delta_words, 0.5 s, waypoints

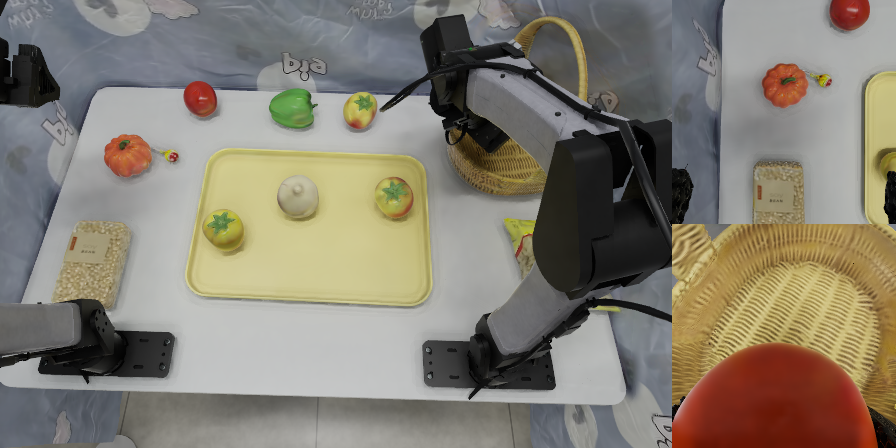R 264 578 465, 59 72 37, 55 -2 -84, 73. L -395 408 375, 0 89 46, 100 2 -4, 94. Camera 724, 0 90 43, 100 0 0

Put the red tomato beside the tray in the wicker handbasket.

R right 60 down 64 away 35 tipaway 1 cw 3 tipright 1 close 6 L right 0
